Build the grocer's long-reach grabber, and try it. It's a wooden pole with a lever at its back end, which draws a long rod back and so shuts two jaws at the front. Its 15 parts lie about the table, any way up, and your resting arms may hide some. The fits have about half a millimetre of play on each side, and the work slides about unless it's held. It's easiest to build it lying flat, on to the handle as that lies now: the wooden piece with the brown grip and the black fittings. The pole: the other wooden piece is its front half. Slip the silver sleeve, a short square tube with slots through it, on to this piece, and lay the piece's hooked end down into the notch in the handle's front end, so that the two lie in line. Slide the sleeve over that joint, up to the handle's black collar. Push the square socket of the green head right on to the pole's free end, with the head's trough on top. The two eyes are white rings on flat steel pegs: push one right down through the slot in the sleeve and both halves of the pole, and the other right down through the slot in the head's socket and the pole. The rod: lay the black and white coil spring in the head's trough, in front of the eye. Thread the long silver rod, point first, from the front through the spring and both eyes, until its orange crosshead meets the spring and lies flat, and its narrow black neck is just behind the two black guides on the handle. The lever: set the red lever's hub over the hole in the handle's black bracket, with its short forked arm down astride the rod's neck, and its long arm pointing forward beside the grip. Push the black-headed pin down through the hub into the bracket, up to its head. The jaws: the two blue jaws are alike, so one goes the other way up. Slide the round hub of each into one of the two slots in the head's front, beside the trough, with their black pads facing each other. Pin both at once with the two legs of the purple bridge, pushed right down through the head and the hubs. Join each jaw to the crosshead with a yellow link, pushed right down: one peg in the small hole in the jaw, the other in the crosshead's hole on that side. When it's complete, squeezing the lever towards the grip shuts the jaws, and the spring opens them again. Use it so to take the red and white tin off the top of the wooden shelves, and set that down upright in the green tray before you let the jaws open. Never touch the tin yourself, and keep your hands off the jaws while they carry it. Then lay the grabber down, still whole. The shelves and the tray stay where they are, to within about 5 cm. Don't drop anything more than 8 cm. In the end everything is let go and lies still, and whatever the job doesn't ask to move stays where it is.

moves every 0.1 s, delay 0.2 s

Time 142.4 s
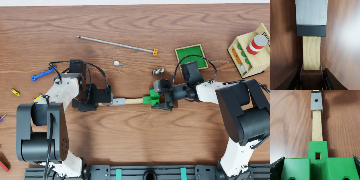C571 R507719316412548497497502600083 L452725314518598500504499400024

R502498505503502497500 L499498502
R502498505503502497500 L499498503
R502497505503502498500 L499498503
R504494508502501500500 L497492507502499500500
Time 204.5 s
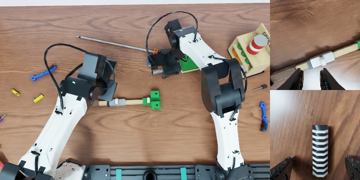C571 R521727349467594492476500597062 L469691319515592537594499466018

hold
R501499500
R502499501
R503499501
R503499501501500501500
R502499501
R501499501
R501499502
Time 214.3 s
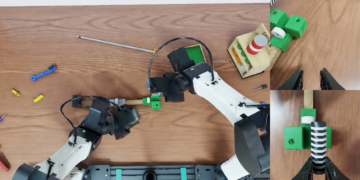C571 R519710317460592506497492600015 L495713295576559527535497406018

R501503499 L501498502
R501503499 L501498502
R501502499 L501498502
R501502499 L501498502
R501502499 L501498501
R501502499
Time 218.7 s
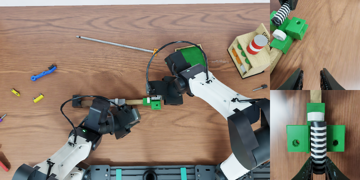C571 R519715316463593503497496600015 L496712295576559527535498406018

R501501500499500500508
R501502499
R501505498498500499500
R502507497
R502508497497500499500
R503509496497500498500
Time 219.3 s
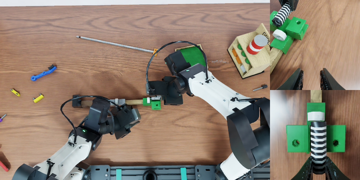C571 R519716316464593502497497600015 L496712295576559527535498406018

R502510496497500498500
R502509497497500499500
R501509498
R501509500
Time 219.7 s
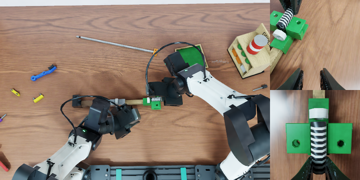C571 R520718315465594499497500600015 L496712295576559527535498406018

R501508499498501500500
R500507500
R500504501
R500503501
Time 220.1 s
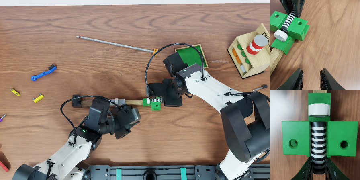C571 R520720314466594497497502600015 L496712295576559527535498406018

hold
hold
hold
hold
hold
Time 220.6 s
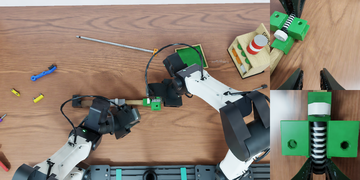C571 R520721315466594497497502600015 L496712295576559527535498406018

hold
R500501499
R500501498
R500501498
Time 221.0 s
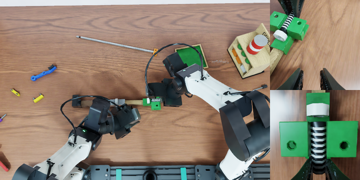C571 R519721315465594497498502600015 L496712295576559527535498406018

R500501498
R500501498
R501501498
R501501498
R500501498
R500501498
R500501498
R500501498
R500501498
R500501498
R500501498
R500501498
R500501498
R501501498
R501501498499500499520
R501501498499500499520
R501501499500500499511
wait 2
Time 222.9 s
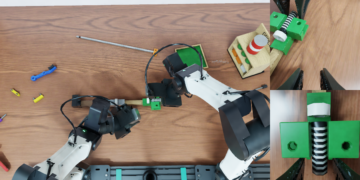C571 R519721315465594497498503600034 L496712295576559527535498406018

hold
R502493502501500500500
R503486504503500501500
R504476505503500501500
R504467506504500501500
R504456513505504502500
R504449522506509503500
R502456530501524503524
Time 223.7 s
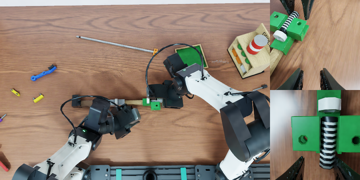C571 R521718312467594493499507600034 L496712295576559527535498406018

R501466536496537503524
R499475539490549503511
R500484540484556503500
R500491539480560503500
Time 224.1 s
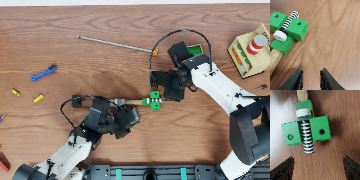C571 R522708322464593501527509596058 L496712295576559527535498406018

R501491539479562503500
R500489539479563504500
R500488540480564505500
R500489540479564505500
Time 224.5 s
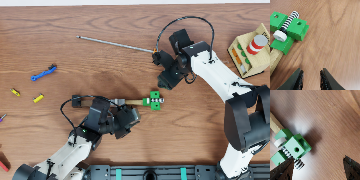C571 R521707332463593504574527561058 L496712295576559527535498406018

R501489539478564505500
R501490540478563506500
R502489540478563506500
R503490540478563507500
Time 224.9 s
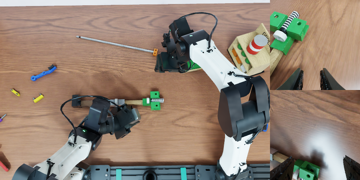C571 R521706343462592506592538500058 L496712295576559527535498406018

R503490540478564507500
R503490540478563508500
R503490540478563508500
R504490539477563509500
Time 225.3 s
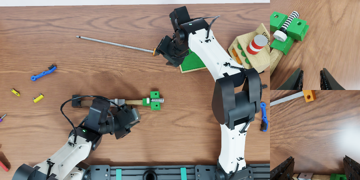C571 R520705354460591509570537439058 L496712295576559527535498406018

R504490539477563509500
R504496536479557508500
R503502531481551507500
R502515519485536504500
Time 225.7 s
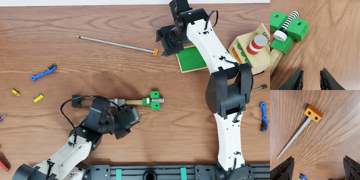C571 R518704366459590513520522405058 L496712295576559527535498406018

R501524510488523501500
R500528505491512499500
R498527505495506498500
R498518504498503498500
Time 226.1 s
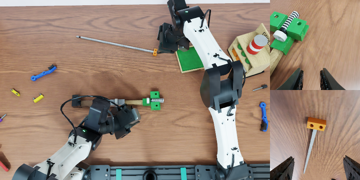C571 R517712368459591509491506401058 L496712295576559527535498406018

R498509506
R500501506503501499500
R500500505
R501501502
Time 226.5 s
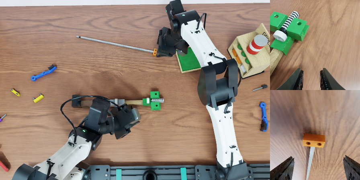C571 R517717369460591508488504401058 L496712295576559527535498406018

hold
hold
R500504501
R499509501
R498514501
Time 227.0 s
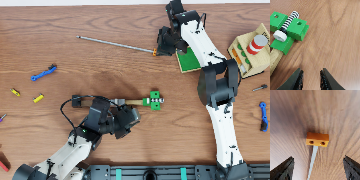C571 R517717370459591509488504401058 L496712295576559527535498406018

R498517499
R498517499498500497500
R497517498498500497500
R497512499
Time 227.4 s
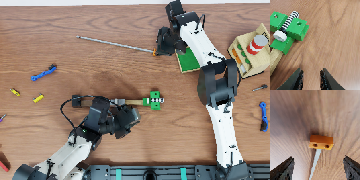C571 R516720371459591510487505401058 L496712295576559527535498406018

R497507501
R497506502
R498508502
R498510500
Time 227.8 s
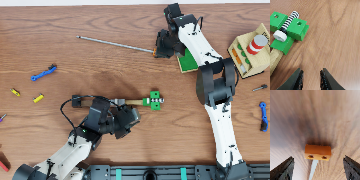C571 R516723371459591509487504401058 L496712295576559527535498406018

R499510499
R499508499
R499506499
R499506499
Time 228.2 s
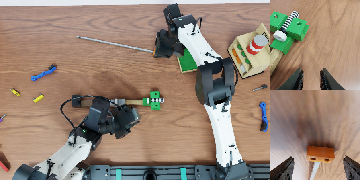C571 R515724371459591509487504401058 L496712295576559527535498406018

R499506499
R500506499
R500505499
R500505499
R500505499
R500505499
R500505499
R500505499
R500504500
R501503500
R502502500
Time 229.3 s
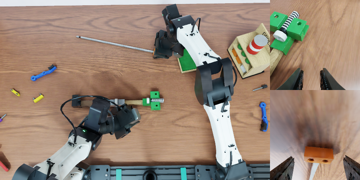C571 R515725370460591509487504401058 L496712295576559527535498406018

hold
hold
R501501501501500499486
R501501501501500499486
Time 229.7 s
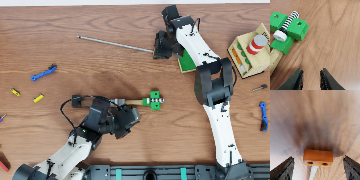C571 R515726370460591508487504401058 L496712295576559527535498406018

R501501500500500499484
R501500500500500500491
R500500500500500500493
hold
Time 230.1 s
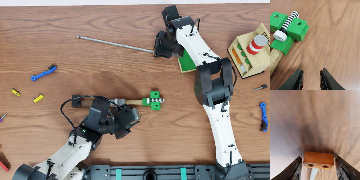C571 R515726371460591509487504401036 L496712295576559527535498406018

hold
hold
hold
hold
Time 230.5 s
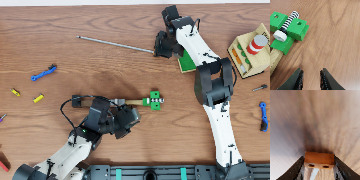C571 R515726371460591509487504401033 L496712295576559527535498406018

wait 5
R500500500500500500492
R501500500500500500492
R500500500500500500493
R500500500500500500494
R500500500500500500494
R500500500500500500468
hold
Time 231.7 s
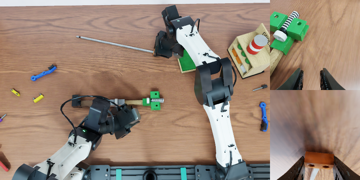C571 R515726371460591509487504401032 L496712295576559527535498406018

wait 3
R501488502502500500490
R501477503504500501490
R502467501505500501490
R503457498506500501490
R505448494507500502490
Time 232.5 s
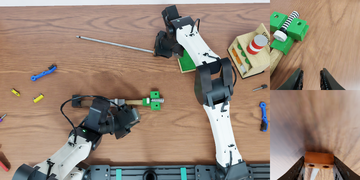C571 R515726370461591508487504401032 L496712295576559527535498406018

R506441492507500502490
R506436491508500503490
R507437490507500503490
R507445491506500502490
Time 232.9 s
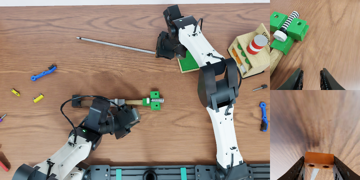C571 R517719366462592509487504401032 L496712295576559527535498406018

R506453493506499502490
R504464497505499502490
R504470499505500502490
R503473501505499502490
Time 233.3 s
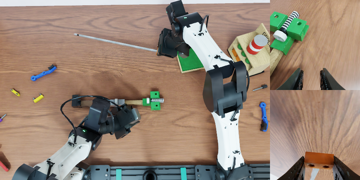C571 R518710363461592510487505401032 L496712295576559527535498406018

R502472501505499502490
R502471503506499502490
R501471504506499502490
R502471503506499502490
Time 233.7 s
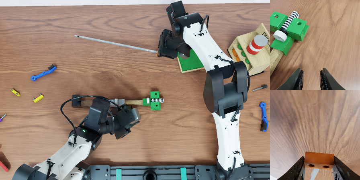C571 R518711362462592509487504401032 L496712295576559527535498406018

R502471504506499503490
R502470504507499503490
R501471503506499502490
R501471502506499502490
R501470503506499502490
R502470504506499503490
R502470504506499503490
R501470504506499503490
R500470504506499503490
R500470504507499503490
R500470504507499503490
R501470503506499503490
R501470504506499503490
R501469504506499503490
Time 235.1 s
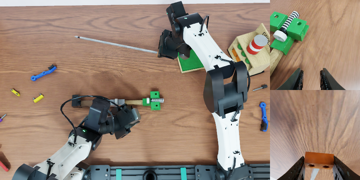C571 R518711361462592509487504401032 L496712295576559527535498406018

R500469504507499503490
R500469505507499503490
R501470504506499503490
R501469504506499503490
R509468496506499503490 L501499500500504500500
R517467489506498503490 L502498500500509500500
R535464475507497503490 L506497499500519499500
R550460468508496503490 L508496500502528498500
R560459461507495504490 L509495500504528496500
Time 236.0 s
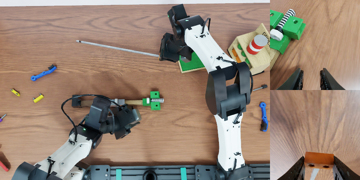C571 R522711355463593506488502401032 L496713294577561520529495404018

R560461459508493504490 L509494500507526494500
R557466456507492504490 L506494499507517494500
R556469453507491504490 L504494500506510495500
R555470453507490504490 L502495501504505496500
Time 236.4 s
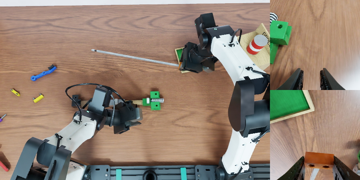C571 R543705340463593506489502401032 L498713294579561501505494400018

R556472453507490504490 L501496502502503497500
R556475456508489504490 L500497502500502497500
R556478458508489503490 L500497502
R560488471508488503490 L500498501
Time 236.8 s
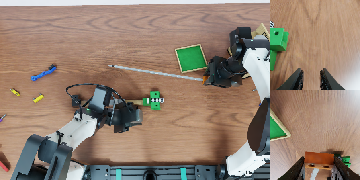C571 R564701322462592502492498400032 L499713294580559500501498400018

R564496483509488502490 L499498501
R570507494508487501490 L499498502
R574514502506487500490 L499498502
R578516506506487499490 L500498502
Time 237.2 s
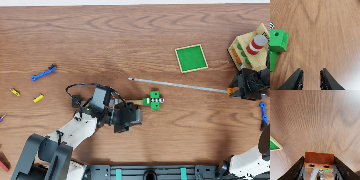C571 R585701312459591500497498400032 L499713294581559499500498400018

R579514506507487498490 L500498501
R580514505506488498490 L500498501
R580515504505488497490 L500498501
R564516503505490497490 L500498501
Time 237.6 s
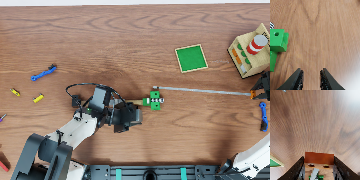C571 R610710313457590496504498400032 L499713294581559499500498400018

R547515502505491498490 L500498501
R518510502505493499490 L499498502
R500508504505495499490
R493504503505497499490
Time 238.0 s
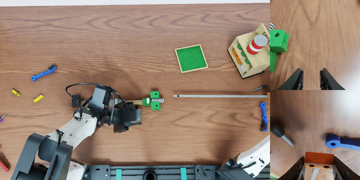C571 R625718313458591494512499401032 L499712294581558499500497400018

R491500500503499500490
R494492503504499500490
R498487505505499499490
R500486505505500499490
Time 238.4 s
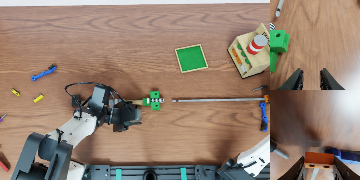C571 R623723312458590493513499401032 L499712294582558498500497400018

R500486505505500499490
R501486505505500499490
R501486506505500498490
R501485506505500498490
R501485505505500499490
R500485505505500499490
R500485505505500499490
R500485505505500499490
R500485505505500499490
R500485505505500499490
R500486505505500499490
R500489504504500499490
R500494502
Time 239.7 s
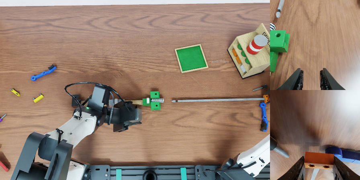C571 R624721313459591495513501401032 L499712294582557498500497400018

R500498501
hold
hold
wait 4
R499499500
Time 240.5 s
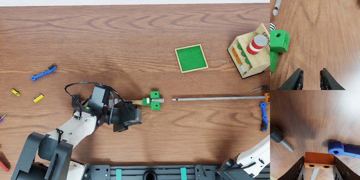C571 R623720314459591497513502401032 L499712294582557498500497400018

R498499500
R494499499
R492499499
R494499501
R493500502500500500490
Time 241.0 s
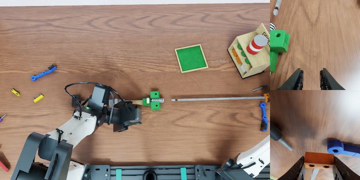C571 R622720313458591497513502401032 L499712294582557498500497400018

R492500501
R493500501
R495500502
R496500502
